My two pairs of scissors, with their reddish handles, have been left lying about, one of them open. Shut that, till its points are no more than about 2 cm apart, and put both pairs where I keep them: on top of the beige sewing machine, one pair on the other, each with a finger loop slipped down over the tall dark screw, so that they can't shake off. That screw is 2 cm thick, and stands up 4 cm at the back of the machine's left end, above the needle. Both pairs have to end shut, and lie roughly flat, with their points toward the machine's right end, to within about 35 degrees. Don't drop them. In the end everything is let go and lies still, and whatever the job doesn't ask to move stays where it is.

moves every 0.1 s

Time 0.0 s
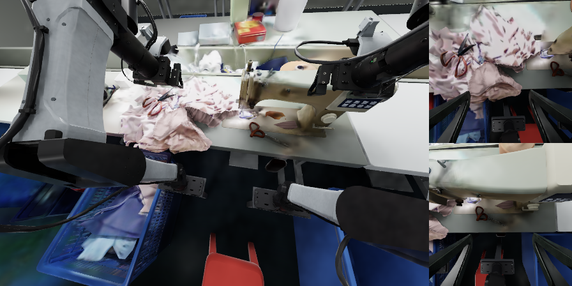C562 R572563321505588547598503483098 L450564345508589544598500481098

R496509498499495500500
R491519496499489500500
R486528494499482500500
R481529493502477500500
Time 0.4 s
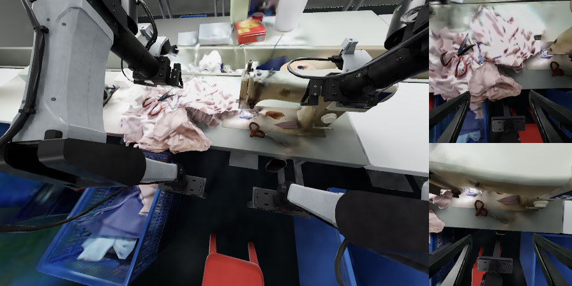C562 R570572319500591542600504492098 L450564345508589544598500481098

R478529493503474500500 L493503511498503501500
R478531493504473501500 L486507522497507503500
R483520496504479501500 L486505521498507503500
R486517497505480501500 L485504523499509502500
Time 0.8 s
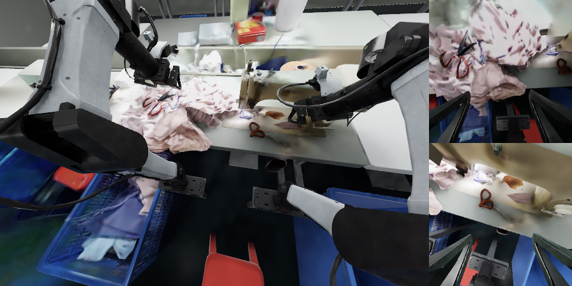C562 R565584317489591539599506515098 L446568350507592538598501478098

R488517499506481501500 L482500527500511502500
R488520497505481501500 L479502530500512502500
R489521498505481501494 L478509529498513502500
R491521499506481501494 L476510528499514502500
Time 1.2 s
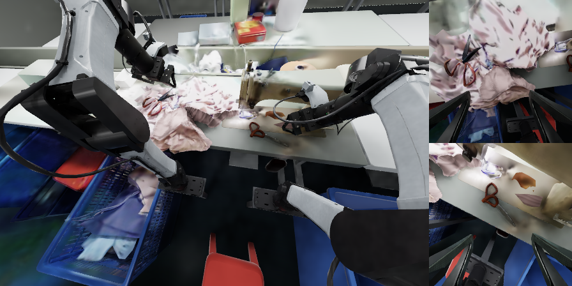C562 R562593315481591537595507532094 L438572359508594534595503469098

R491522499507481502500 L474509529500514502500
R493512500506486502500 L484504520501511501500
R492512502506485502493 L483506518501511500500
R493516506507484502493 L480508519501511500500
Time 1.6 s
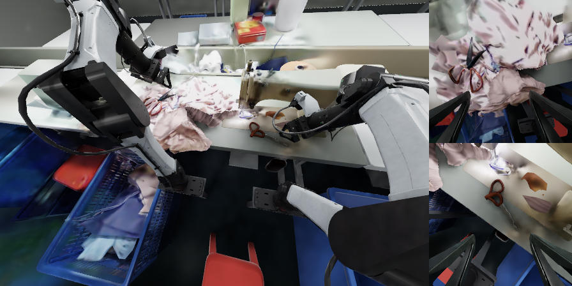C562 R560599315475590537590507544089 L432576365510595530592503460098

R492524505506483503500 L472513523500511500500
R490526507505482503492 L471519522499512499495
R488524510505481504492 L471520521500513499495
R486522512506482504500 L472517518502513499500
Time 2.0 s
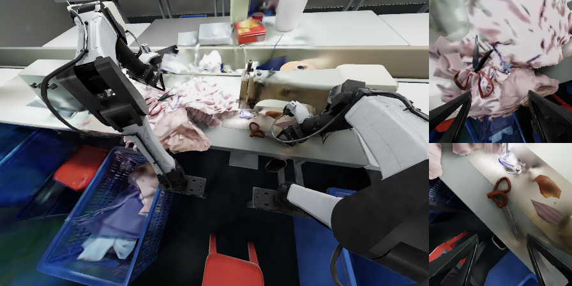C562 R559609317467588535580506559079 L420584373513596525587501451094

R483519515506482504494 L472517516502512498500
R479516517506482504494 L471519515502512498500
R477515519506481505500 L470521515502512498500
R476514519506482505495 L470524513503512497500
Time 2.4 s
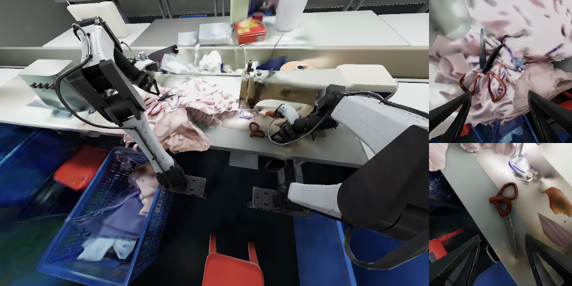C562 R554616323460586532569505572072 L410593377516596523582500443094

R477511519506484505495 L473522510503511497500
R479507517506486505500 L476518509503510497500
R482504515505488505500 L481513509504509498500
R485501514505490504500 L485510508504508498495
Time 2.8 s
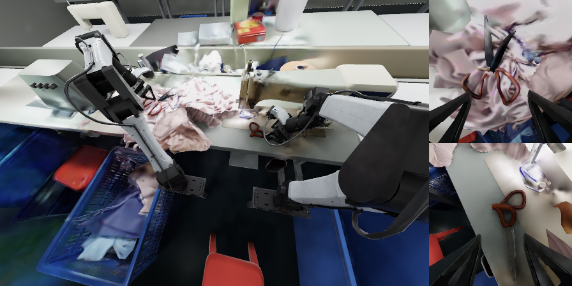C562 R549621326453584527559506581069 L402600379520596521577498436093

R487498515506491504500 L488508505504506498495
R489495516507493503500 L490507505504505498500
R491493516507494503500 L492506504503504497500
R492492515506495503500 L493506505503503497500
